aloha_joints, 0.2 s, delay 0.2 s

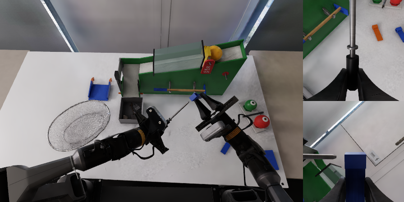R joints 10 62 -27 -45 -50 -11, 291 -131 346, 74 66 13, 35 -55 76, 23. L joints -63 74 -54 22 26 -25, 223 -12 251, 52 -56 -65, -78 -62 -9, 14. Camera 3 0 875, 46 5 -89, 6 -100 -2
[-1.095, 1.293, -0.944, 0.379, 0.455, -0.432, 0.14, 0.181, 1.077, -0.470, -0.792, -0.880, -0.191, 0.23]

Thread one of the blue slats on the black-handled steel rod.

[-1.095, 1.296, -0.944, 0.379, 0.455, -0.432, 0.00, 0.189, 1.081, -0.466, -0.789, -0.886, -0.194, 0.12]
